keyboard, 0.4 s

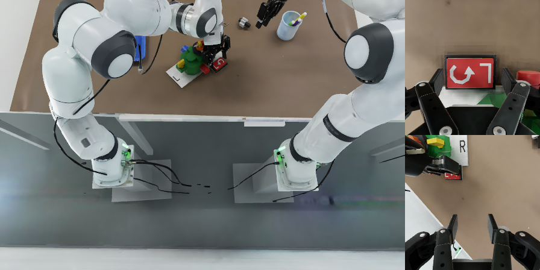R 247 808 730, -32 91 -28, 69 42 59, 47. L 83 973 664, 17 96 -20, -75 0 -67, 77. Camera 1001, 1 95 31, 100 -1 0

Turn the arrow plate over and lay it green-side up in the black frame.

L> d1 f5 s1 x1
